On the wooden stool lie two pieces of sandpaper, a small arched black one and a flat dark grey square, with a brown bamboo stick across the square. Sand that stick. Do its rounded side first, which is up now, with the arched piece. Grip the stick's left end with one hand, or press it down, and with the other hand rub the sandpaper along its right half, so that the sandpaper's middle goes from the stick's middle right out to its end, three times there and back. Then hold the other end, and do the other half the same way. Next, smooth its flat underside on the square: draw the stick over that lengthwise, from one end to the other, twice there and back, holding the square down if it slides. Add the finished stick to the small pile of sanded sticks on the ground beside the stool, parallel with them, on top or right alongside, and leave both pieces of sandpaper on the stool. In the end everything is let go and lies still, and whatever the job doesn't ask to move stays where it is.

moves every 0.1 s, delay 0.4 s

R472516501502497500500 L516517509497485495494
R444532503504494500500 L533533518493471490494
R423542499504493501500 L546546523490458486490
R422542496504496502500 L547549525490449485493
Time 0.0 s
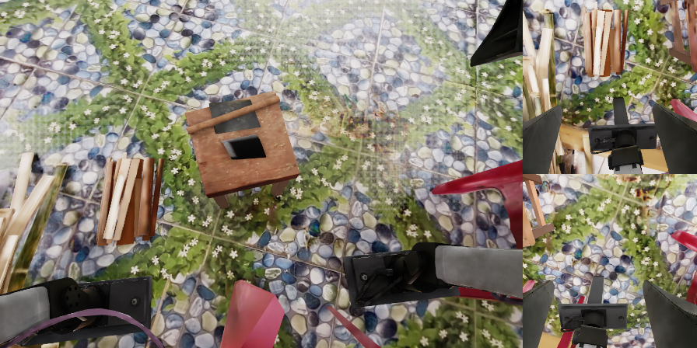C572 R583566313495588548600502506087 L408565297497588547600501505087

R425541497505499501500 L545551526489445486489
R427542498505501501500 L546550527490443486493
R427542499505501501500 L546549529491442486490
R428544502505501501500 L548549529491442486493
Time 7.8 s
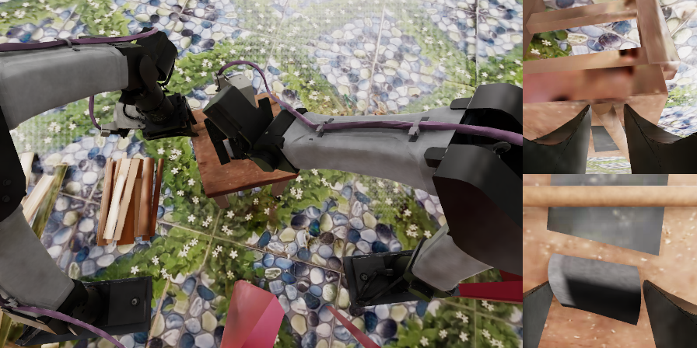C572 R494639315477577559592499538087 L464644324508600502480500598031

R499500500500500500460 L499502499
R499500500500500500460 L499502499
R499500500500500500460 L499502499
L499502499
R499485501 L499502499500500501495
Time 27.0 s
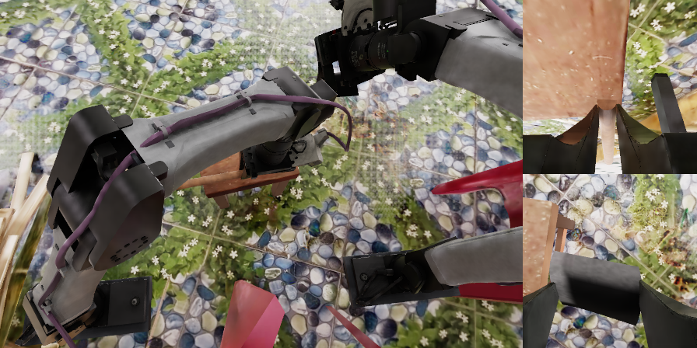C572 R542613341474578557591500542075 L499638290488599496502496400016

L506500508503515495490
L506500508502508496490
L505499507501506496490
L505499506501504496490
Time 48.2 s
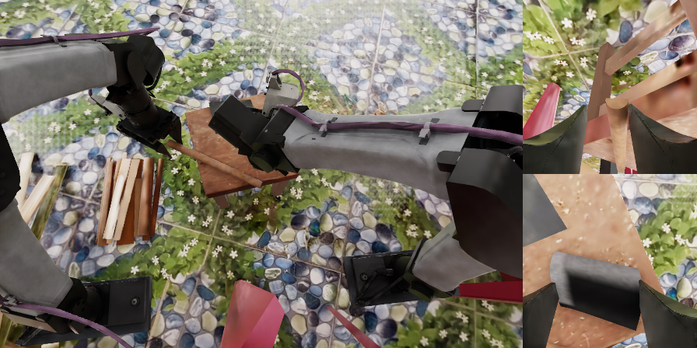C572 R511640313515577562598498478075 L453644312498600491549509587039

R498460500 L504462518511500499500
R491451507504490505493 L503463518511500499500
R481446516509482512493 L503463518511500499500
R480455521512468514482 L503463517511500499500
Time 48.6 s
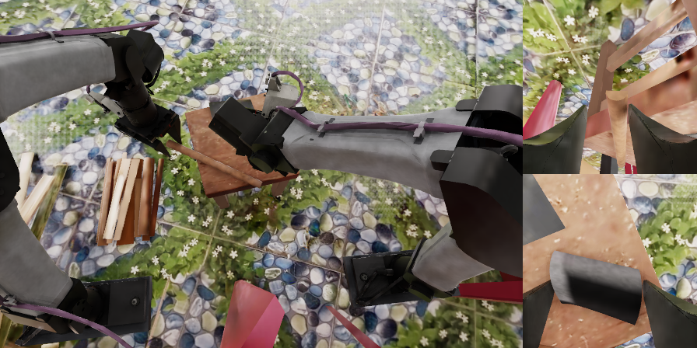C572 R511641312516577561598496478087 L453642311498599489549511586039

R488473517512458509486 L503463517511500499500
R493490512511450504479 L503463516512500499500
R491496509511446501486 L503463516512500499500
R486494508512443502479 L509463512512500501500
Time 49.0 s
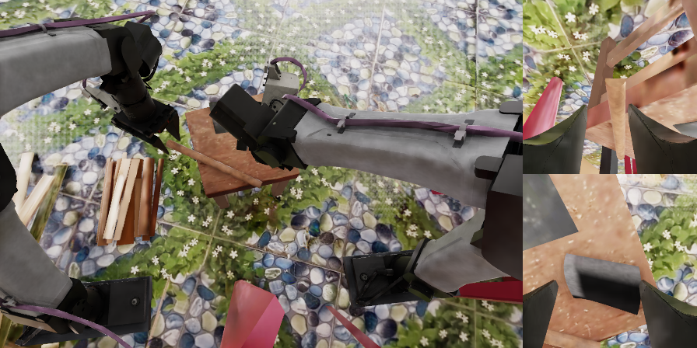C572 R507629318496571570599510495071 L453638312498599489549511586039

R480489507514441505486 L515464510513500503500
R477489505515439507478 L532468500517501510500
R475495503514438508485 L550471491521501516500
R475500499514437508479 L560475483522500520500
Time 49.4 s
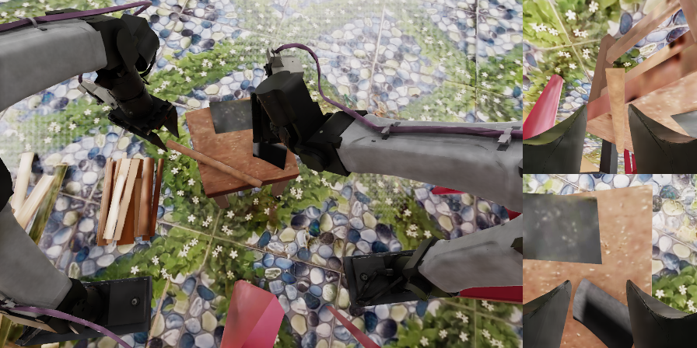C572 R507630326460561569590513541044 L454635312497599490549510586039

R471491502516437512486 L557480480523497521500
R468479507519439517480 L552483482523495522500
R470478506520442518487 L553483488525494522500
R476493499516457515500 L549491496525494517500
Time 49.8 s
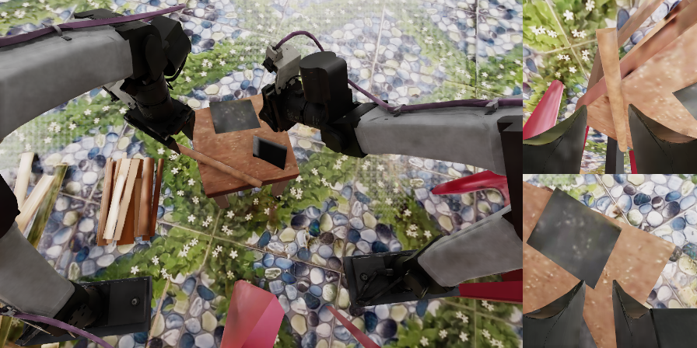C572 R506635331428554543557512581017 L471631304480598503556509582039

R481505496513472513500 L543500500524494513500
R486506494509484510500 L525510507519493506500
R489503498507490507500 L515518513516494501500
R495509494501494502500 L508510513512495498500
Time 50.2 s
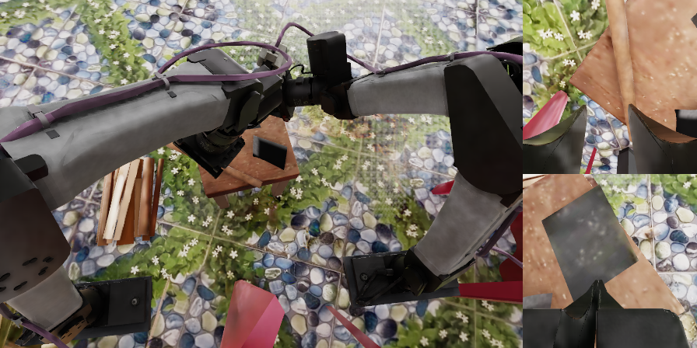C572 R500638334410542510514507599000 L487631293457589517557512581039

R499517491496497499500 L502502508508497499500
R500516492496498498500 L501496507506498499500
R500516492496499497500 L502494506506499499500
R500515492496499497500 L502494505505499499500
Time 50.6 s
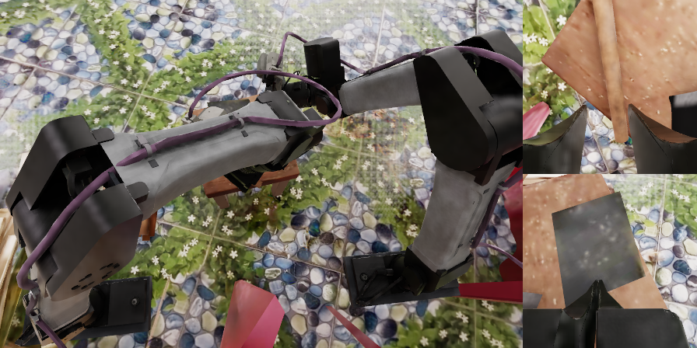C572 R499640334407536504505501600000 L492638294452585524553506584039

R500515492496499497500 L502494505505499499500
R499515492496499497500 L502494505505499498500
R499515492496499497500 L502494505505499499500
R500515493496499497500 L502494505505499499500
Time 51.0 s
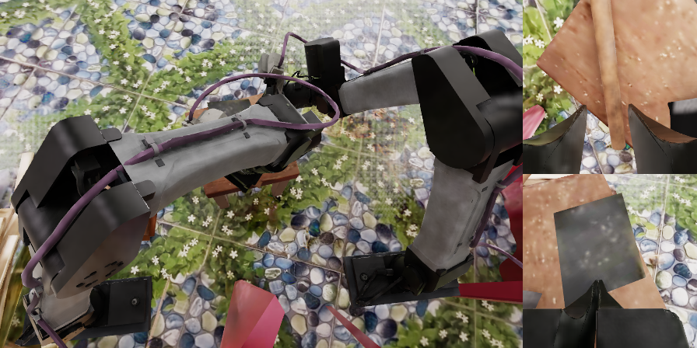C572 R499640334406535503504501600000 L491638295452584524553506585039

R500514493496499497500 L503494505505499498500
R499514493496499497500 L503494505505499498500
R499514493496500497500 L503494505505499498500
R499514493496500497500 L503494505504499498500
R500515492496500497500 L503494505504499498500
R500515492496500497500 L503494504505499499500
R500515492496500497500 L504494504505500498500
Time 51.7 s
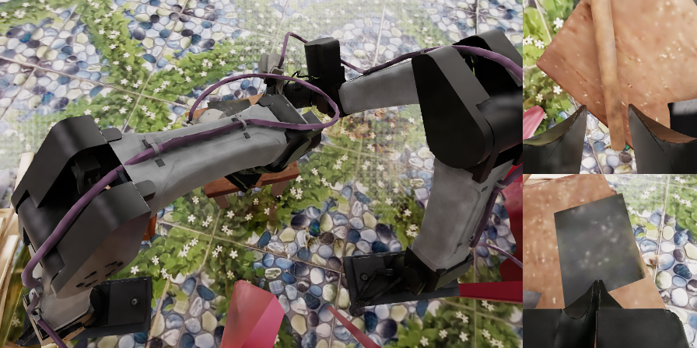C572 R499640334406535503504501600000 L491638295452584524552506585039

R500515492496500497500 L503494505505499498500
R500515492496500497500 L502494505504499499500
R500515492496500497500 L503494505504499499500
R500515492496500497500 L503494505504500498500
R500515492496500497500 L503493505505500498500
R500515492496500497500 L503492504505500498500
R500515492496500497500 L503492504505500498500
R500515492496500497500 L503492505505500498500
R500515492496500497500 L504492505505499498500
R500515492496500497500 L504492505505499498500
R500515492496500497500 L504492505505499498500
R500515492496500497500 L505494505505499498500
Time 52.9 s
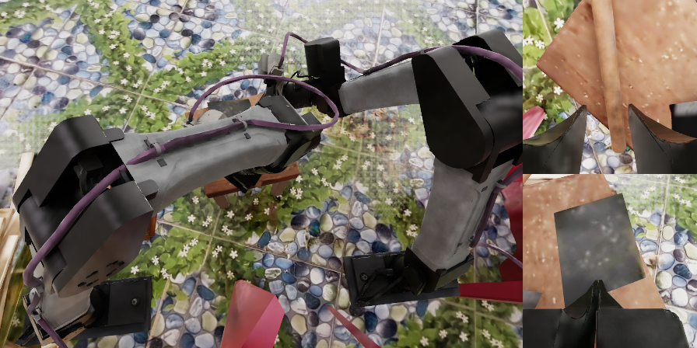C572 R499640334406535503504501600000 L491638294451584524552506585039

R500515492496500497500 L507496504505499498500
R500515492496500497500 L508498503504499498500
R500515492496500497500 L508501503504499498500
R500515492496500497500 L508503503504499498500
R500515492496500497500 L508502503504500498500
R500515492496500497500 L507503502503500498500
R500515492496500497500 L506504501503501499500
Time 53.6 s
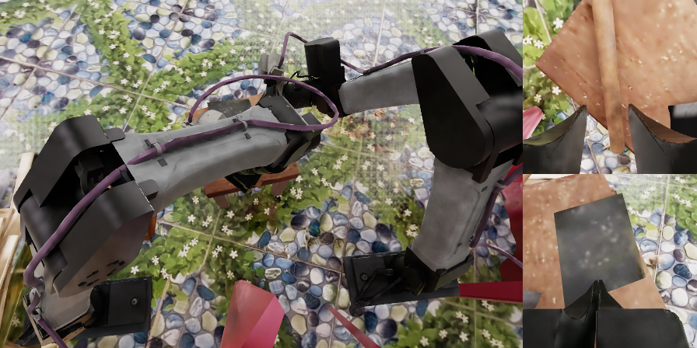C572 R499640334406535503504501600000 L491639295451584524551505586039

R500515492496500497500 L505505501503501499500
R500515492496500497500 L504506500
R500515492496500497500 L503507499
R500515492496500497500 L500500500500500500500
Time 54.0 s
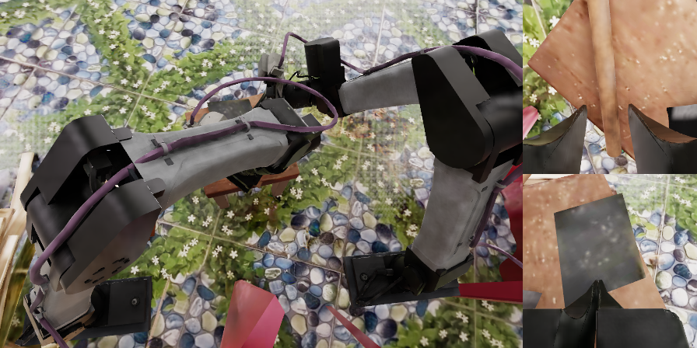C572 R499640334406535503504501600000 L492641295452584525551503586039

R500515492496500497500 L500500500
R500515492496500497500
R500515492496500497500 L503501500
R500515492496500497500 L503501500501500499460
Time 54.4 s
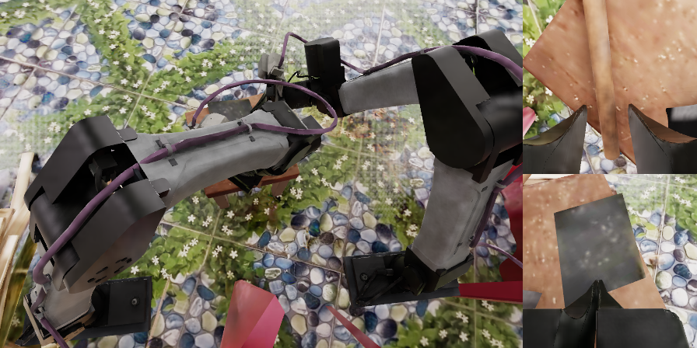C572 R499640334406535503504501600000 L492642296452584526551503586039

R500515492496500497500 L503500500501500499460
R500515492496500497500 L502500499500500499482
R500515492496500497500 L502500500500500499484
R500515492496500497500 L502500500500500499484
R500515492496500497500 L503500500500500499484
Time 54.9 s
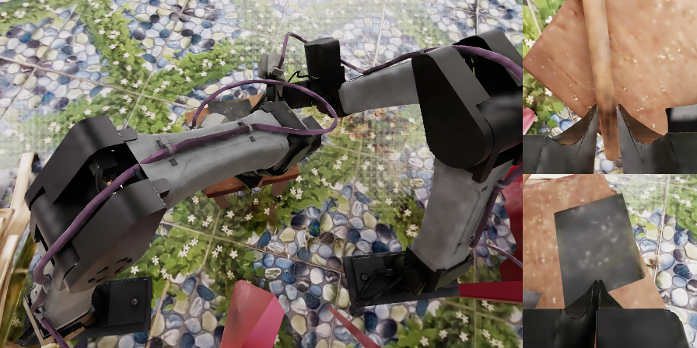C572 R499640334406535503504501600000 L492642296452584526551503586017

R500515492496500497500 L503480499
R500515492496500497500 L503459499
R500515492496500497500 L503452503502509497490
R500515492496500497500 L506453507504518492490
R500515492496500497500 L498462506504532492490
R500515492496500497500 L489470502503544495490
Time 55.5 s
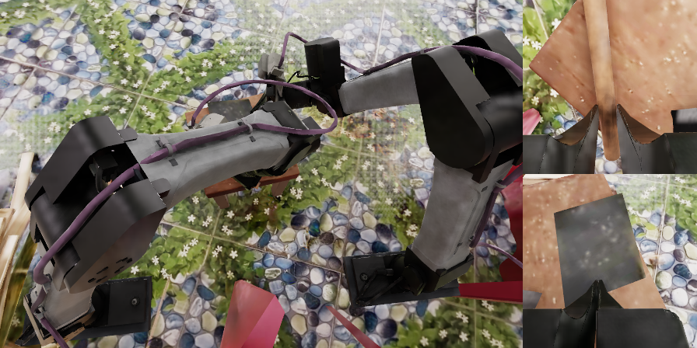C572 R499640334406535503504501600000 L490639294447582523551509586017

R500515492496500497500 L481477499501552500490
R500515492496500497500 L476482497500555504490
R500515492496500497500 L473483498500557505490
R500515492496500497500 L474484497500557505490
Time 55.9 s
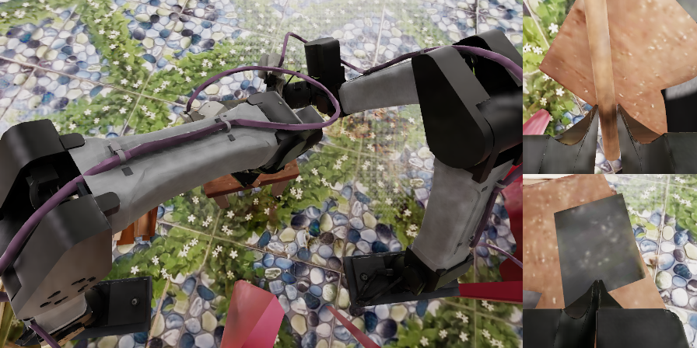C572 R499640334406535503504501600000 L491632295464586536570500571017

R500515492496500497500 L478488496500557504490
R500515492496500497500 L482492495500557503490
R500515492496500497500 L489506494499542503490
R500515492496500497500 L496517495500527502490
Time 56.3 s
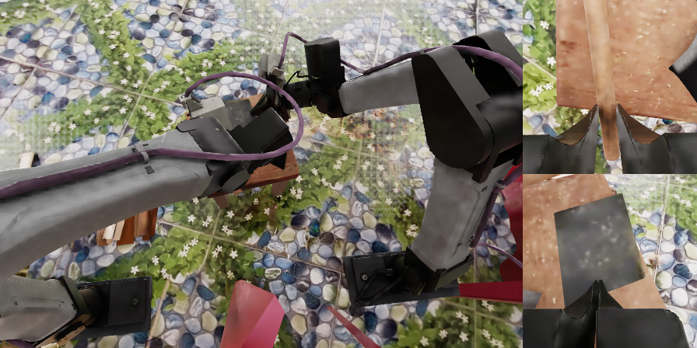C572 R499640334406535503504501600000 L485631294488585551596498526017

R500515492496500497500 L501521496500515500490
R500515492496500497500 L501523498500508500490
R500515492496500497500 L500520499500504499490
R500515492496500497500 L501514500
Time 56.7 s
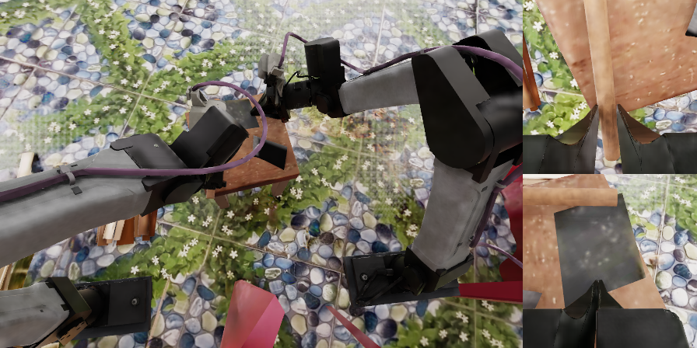C572 R499640334406535503504501600000 L480636293508586551598501482017

R500515492496500497500 L500507500
R500515492496500497500 L501504500
R500515492496500497500 L500504499
R500515492496500497500 L500504499
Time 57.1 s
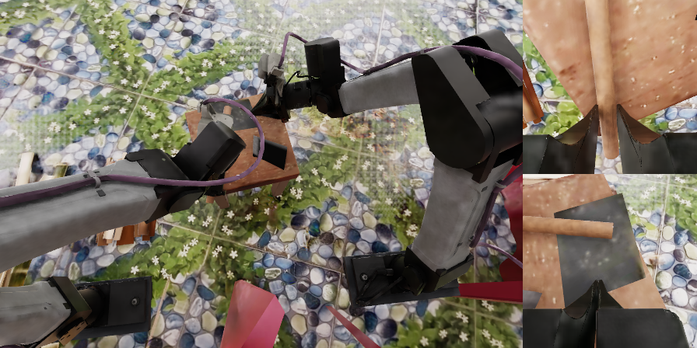C572 R499640334406535503504501600000 L480642293510586551598502479017

R500515492496500497500 L500504499
R500515492496500497500 L500504499
R500515492496500497500 L500503499
R500515492496500497500 L500503499
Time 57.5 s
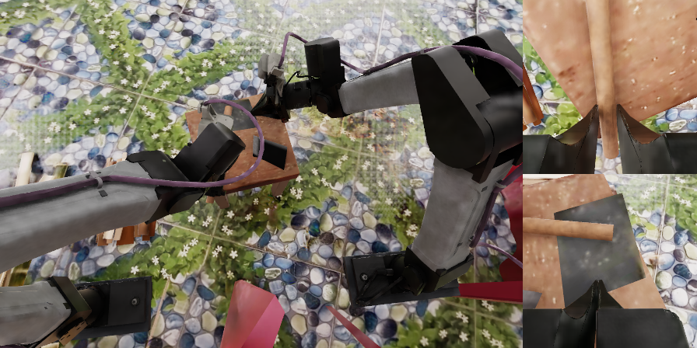C572 R499640334406535503504501600000 L480642293510585551598502478017

R500515492496500497500 L504502513497505499490
R500515492496500497500 L508500527496508499490
R500515492496500497500 L508499527496508499490
R500515492496500497500 L509498531499506499490
R500515492496500497500 L510496537501504499490
R500515492496500497500 L509496538502503498490
R500515492496500497500 L509494541503502498490
R500515492496500497500 L509495543503502498490
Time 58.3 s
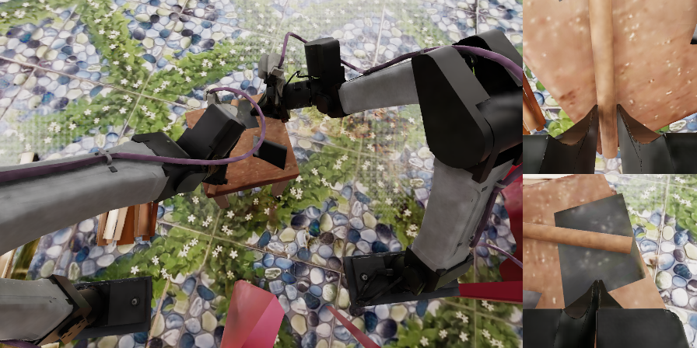C572 R499640334406535503504501600000 L482642300512588546596501473017

R500515492496500497500 L510495543503502498490
R500515492496500497500 L510495544503502498490
R500515492496500497500 L510496546503501498490
R500515492496500497500 L510496546503501498490
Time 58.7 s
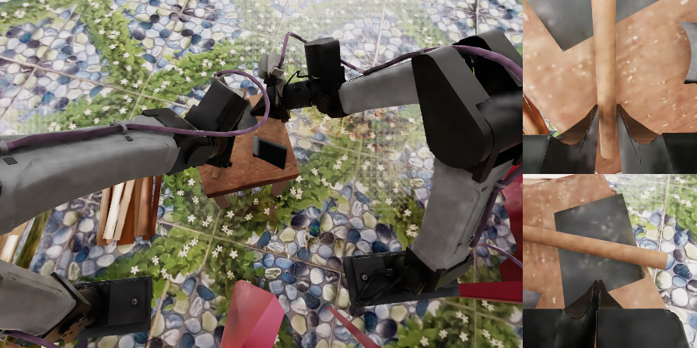C572 R499640334406535503504501600000 L485642312513587547596501472016

R500515492496500497500 L509496546498501500490
R500515492496500497500 L508495546492501501490
R500515492496500497500 L510495553490501501490
R500515492495500497500 L507497539495501499490
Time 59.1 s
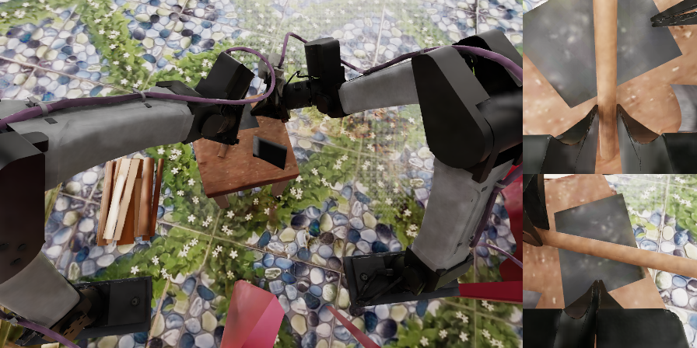C572 R499640334406535503504501600000 L488642324513587547596501472016

R500515492495500497500 L508499536497501498490
R500515492496500497500 L507500535495501499490
R500515492496500497500 L504505515496501499490
R500515491495500497500 L498507492498501498490
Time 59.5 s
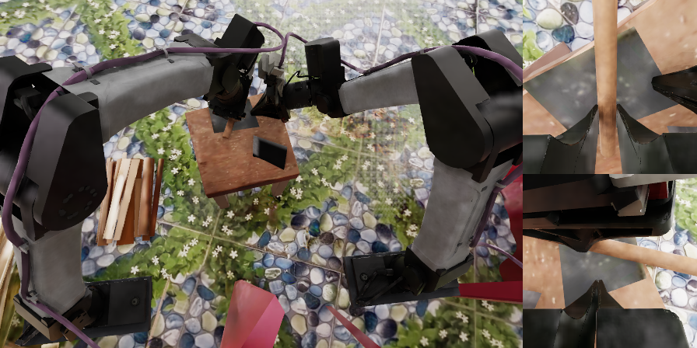C572 R499640334406535503504501600000 L490641335509593536596502472016

R500515492495500497500 L493509470497502500490
R500515492495500497500 L492509467495502501490
R500515492495500497500 L489510457497501501490
R500515492496500497500 L489510451502501499490
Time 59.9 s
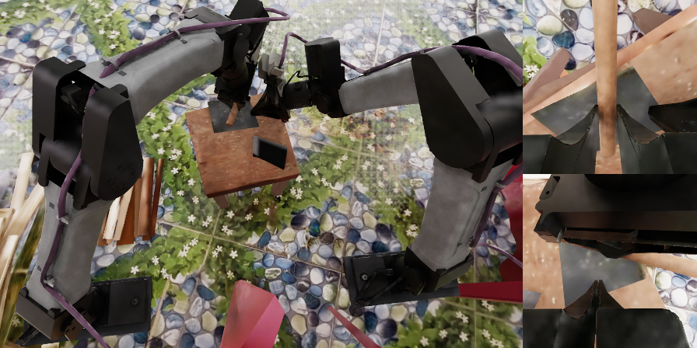C572 R499640334406535503503501600000 L492641340509594533596501471016

R500515492496500497500 L488510441504501499490
R500515492495500497500 L491509448502501500490
R500515492495500497500 L491509450497500502490
R500515492496500497500 L491505450494499502490
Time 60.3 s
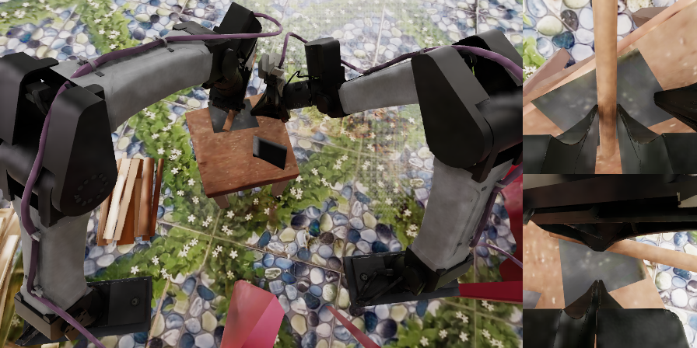C572 R499640334406534503503501600000 L488641332512591540596500471016

R500515492496500497500 L490506445493499502490
R500515492495500496500 L493504455494500501490
R500515492495500497500 L493504455495500501490
R500515492496500497500 L493501452495500500490
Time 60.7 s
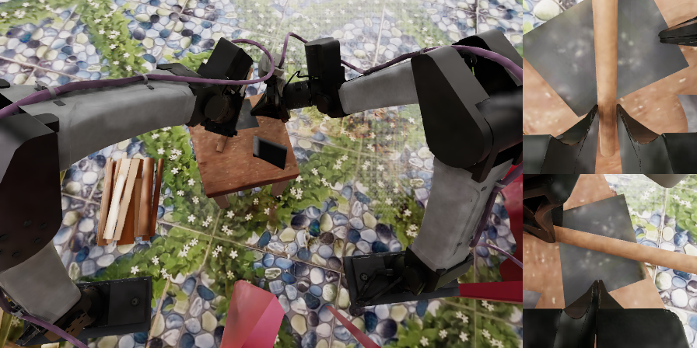C572 R499640334406534503503501600000 L485642320512590542595501470016

R500515492496500497500 L493500451495500500490
R500515492495500497500 L494502451495501500490
R500515492495500496500 L493499451496500500490
R500515492496500497500 L495497446496501499490
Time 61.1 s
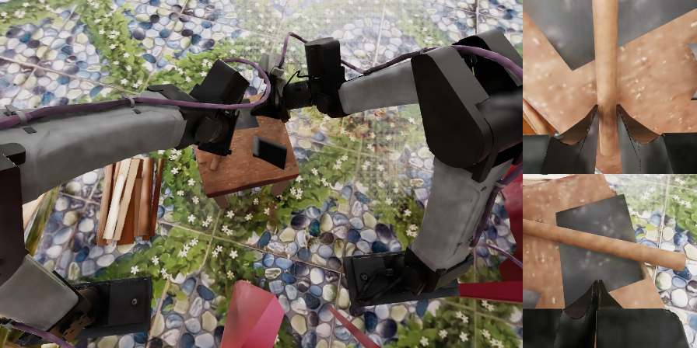C572 R499640334406534503503501600000 L482642308510591539596502471016

R500514492496500497500 L494496449496501499490
R500515492495500496500 L507496488499500497490
R500515492496500496500 L509492506500499496490
R499514492496500497500 L515491528502499495490
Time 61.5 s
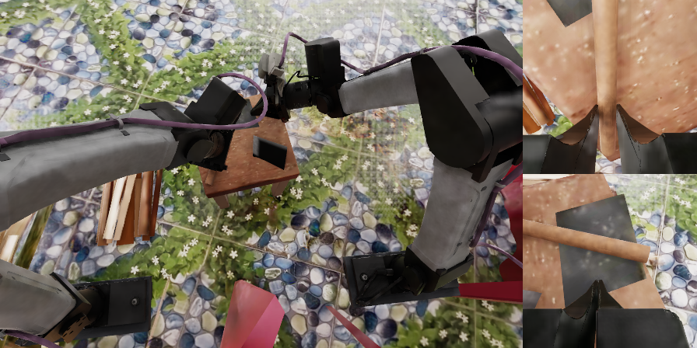C572 R499640334406534503503501600000 L478642296508593536595504470016

R499514493496500497500 L516491527502499495490
R500515492495500497500 L515489535503499495490
R500515492496500497500 L514491542504500495490
R500515492496500497500 L513493540504500496490
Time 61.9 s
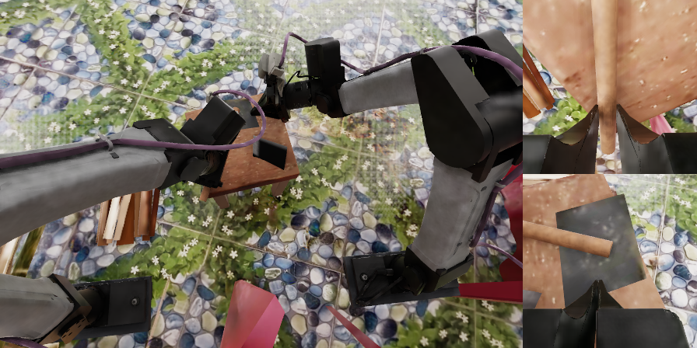C572 R499640334406534503503501600000 L479642295507594534595503470016

R500515492495500496500 L512491542504501496490
R500515492495500496500 L513491545504501497490
R500515492496500497500 L512492545504501497490
R499514493496500497500 L512493545504501497490
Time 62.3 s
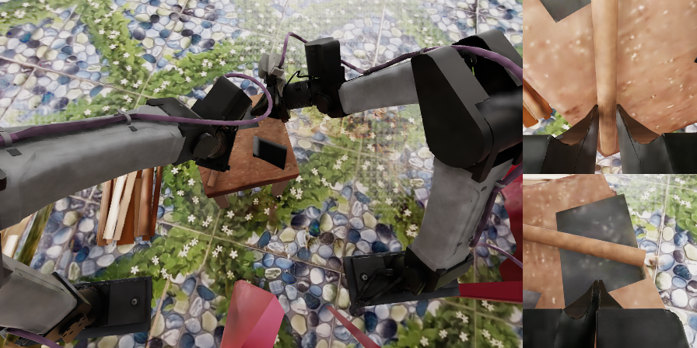C572 R499640334406534503503501600000 L482642305508593535596502472016

R500515492495500496500 L512492547504501497490
R500515492496500497500 L511490547504501497490
R499514493496500497500 L510491548499501498490
R500515492495500497500 L510493548493501500490
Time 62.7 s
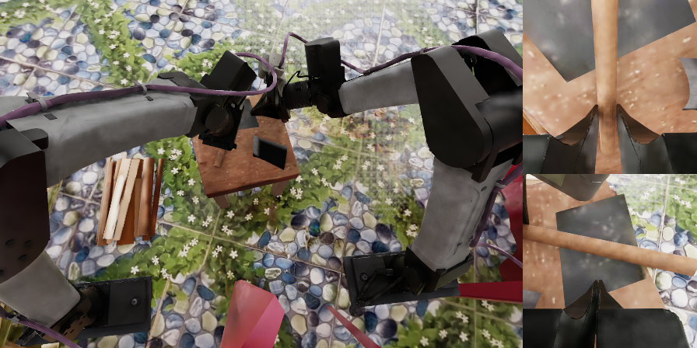C572 R499640334406534503503501600000 L486642317509593536596501472016

R500515492496500497500 L513494551491502500490
R500515492496500497500 L513496548492502499490
R500515492495500496500 L513499545494502498490
R500515492495500496500 L507502518497501497490
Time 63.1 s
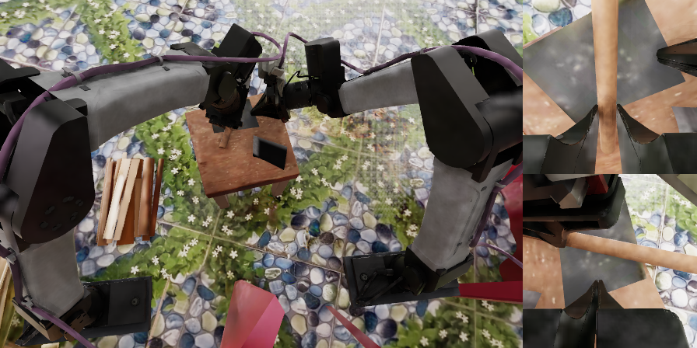C572 R499640334406534503503501600000 L489642331505596528596503472016

R500515492496500497500 L502504492500501496490
R500515492496500497500 L497504472499502497490
R500516491495500496500 L496504468496502499490
R500515492496500496500 L493505458498501499490
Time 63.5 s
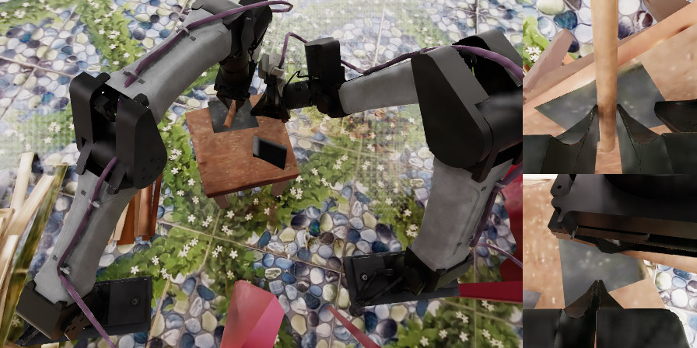C572 R499640334406534503503501600000 L490642340502598518596504471016

R500515492496500496500 L494507454503501497490
R500514492496500497500 L491507443504501498490
R500514493496500497500 L494506449502501500490
R500515492496500496500 L494502450497500501490
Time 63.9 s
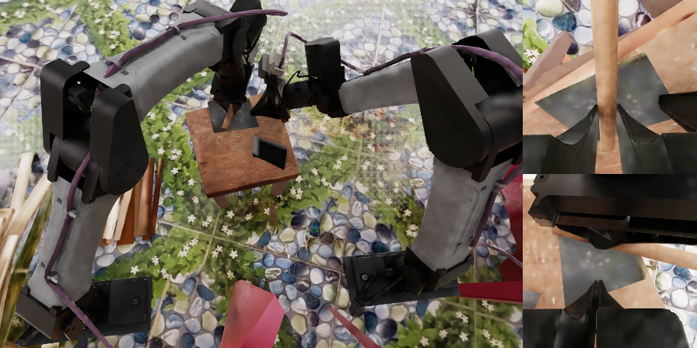C572 R499640334406534502503501600000 L488642335507596526596501471016

R500515492496500496500 L494501451495499501490
R500515492496500496500 L493500447494499501490
R500515493496500497500 L496500459495500500490
R500514493496500497500 L496501460496500499490
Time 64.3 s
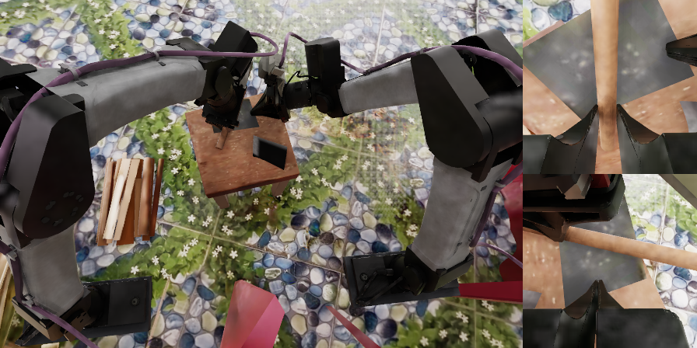C572 R499640334406534502503501600000 L485642323508595531595502470016

R500515492496500496500 L496500459497500499490
R500515492496500496500 L496498455496500499490
R500515492496500496500 L500499466497500499490
R500514493496500497500 L500500472
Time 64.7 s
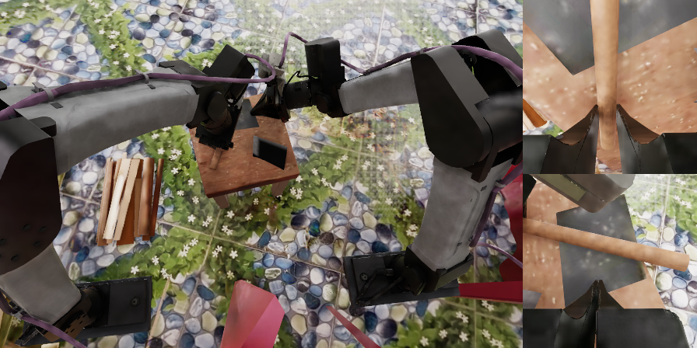C572 R499640334406534502503501600000 L482643311506596527596502471016

R500514493496500497500 L500502474
R500515492496500496500 L500502472
R500515492496500496500 L500504473497501499490
R500514493496500497500 L500504476497501499490
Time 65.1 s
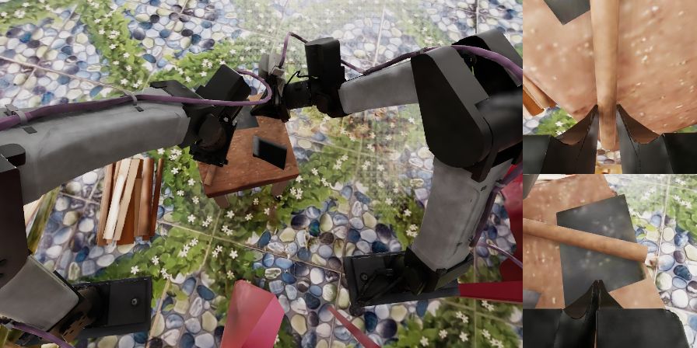C572 R499640334406534502503501600000 L480643302505596526596503471016

R500514493496500497500 L500506477497501500490
R500515492496500496500 L499505476496501500490
R500515492496500496500 L499504475496501500490
R500515492496500496500 L499504475496501500490
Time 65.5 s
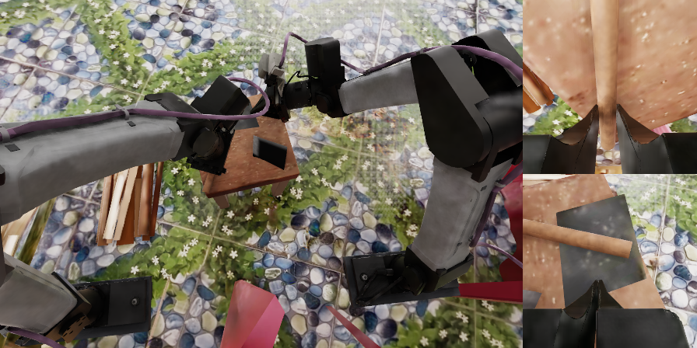C572 R499640334406534502503501600000 L479643298506596527596502472016

R500514493496500497500 L500504477496501499490
R500514493496500497500 L500504481496501499490
R500515492496500496500 L500504483496502499490
R500515492496500496500 L501504484496502499490
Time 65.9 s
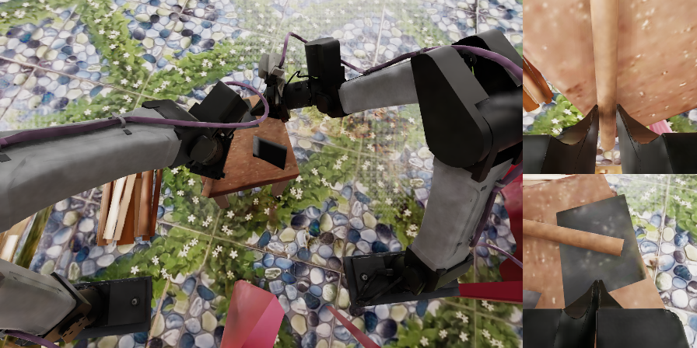C572 R499640334406534502503501600000 L479643295505596527596503472016

R500515493496500497500 L501503484496502499490
R500515493496500497500 L500500500500500500490
R500515492496500496500
R500515492496500496500
